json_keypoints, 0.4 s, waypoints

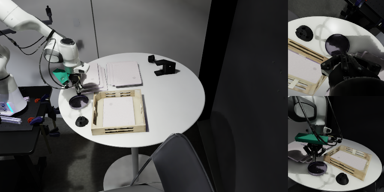R 442 -52 56, -1 2 -100, -60 80 3, 7. Camera 828 -1202 1006, 0 76 -65, 100 0 0
{"arm": {"points": [443.8, -54.8, 175.9, 450.3, -63.0, 55.6, 434.2, -41.3, 56.3]}}

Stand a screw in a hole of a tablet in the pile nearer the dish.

{"arm": {"points": [453.6, -61.1, 173.9, 461.1, -72.1, 53.9, 445.2, -50.3, 54.0]}}
